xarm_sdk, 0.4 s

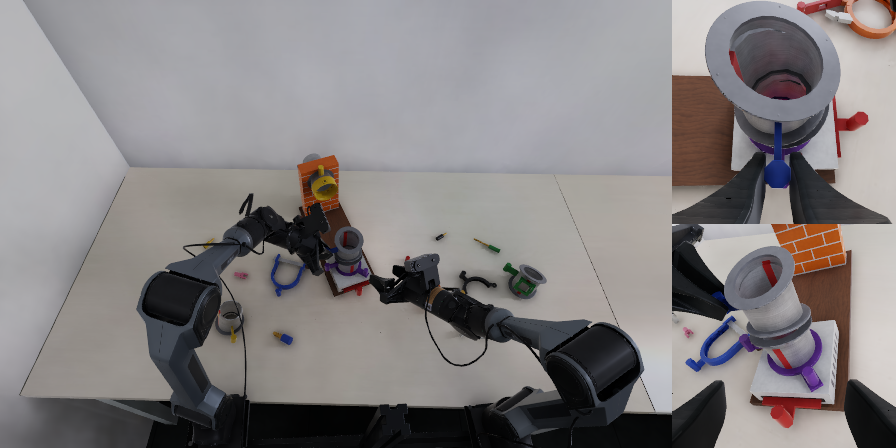R 290 -63 134, 62 65 -43, 52 -76 -39, 70. L 353 80 127, 19 -58 -80, -93 -36 4, 13. Camera -117 41 929, 57 2 -82, 3 -100 0
right.set_servo_cartesian([289.9, -63.4, 133.8, -138.3, -54.4, -1.2])
right.set_gripper_position(607)
left.set_servo_cartesian([353.4, 79.7, 126.7, 177.1, -37.2, -67.2])
left.set_gripper_position(111)

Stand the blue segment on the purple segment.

right.set_servo_cartesian([290.0, -63.6, 133.6, -138.3, -54.4, -1.3])
right.set_gripper_position(610)
left.set_servo_cartesian([348.6, 79.5, 119.4, 179.4, -39.1, -68.2])
left.set_gripper_position(0)
